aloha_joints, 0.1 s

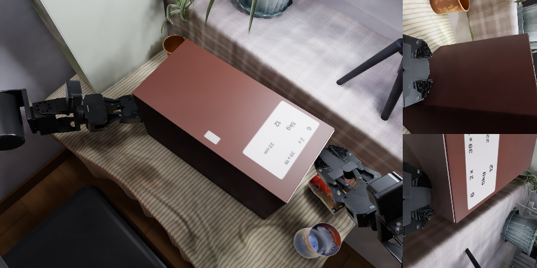R joints -21 -36 15 -66 -6 -17 59, 534 -226 172, 43 79 -45, 90 -33 28, 0. L joints 19 38 -24 -88 20 -22 -4, 380 195 69, 84 -45 -30, -49 -87 -6, 0. Camera 189 -185 768, 30 28 -91, 68 -73 0
[0.333, 0.657, -0.412, -1.536, 0.358, -0.376, -0.077, 0.00, -0.359, -0.626, 0.269, -1.153, -0.113, -0.293, 1.035, 0.00]

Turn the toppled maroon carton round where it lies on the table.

[0.365, 0.655, -0.431, -1.572, 0.337, -0.387, -0.065, 0.00, -0.370, -0.608, 0.290, -1.148, -0.109, -0.309, 1.052, 0.00]
